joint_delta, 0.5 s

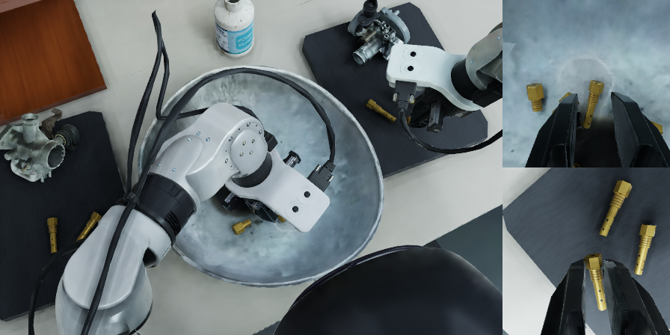R joints -100 -80 116 16 65 24 47, 299 -261 54, 18 27 -95, 80 -60 -2, 13. L joints -88 17 -81 36 -13 -16 -75, 256 -51 36, -26 -27 -93, -46 88 -12, 23. Camera 83 60 690, 34 -14 -93, -38 -93 0

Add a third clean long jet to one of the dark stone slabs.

R536514489489566522415487 L526469482542527474531501
